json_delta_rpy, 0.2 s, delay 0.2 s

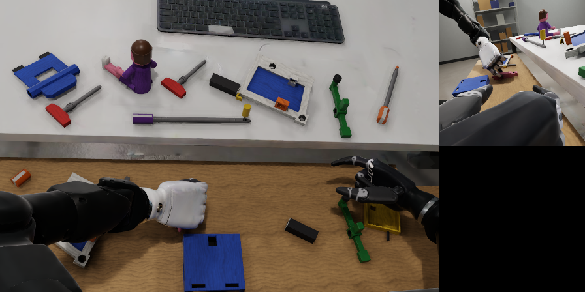R 472 -142 -10, 6 100 -2, 99 -6 -15, 55, tips -22 81 169, -24 151 176, -27 102 120, -46 104 116, -64 103 111. L 437 138 -107, 50 -2 -87, -4 -100 0, 16, tips -5 94 163, -4 134 173, 7 99 122, 26 105 118, 44 109 116. Camera 8 192 713, 57 -13 -81, -2 -99 14

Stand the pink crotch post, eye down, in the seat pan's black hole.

{"right": {"grip": 0.63}, "left": {"position": {"x": -1.0, "y": -0.2, "z": 8.6}, "grip": 0.00}}
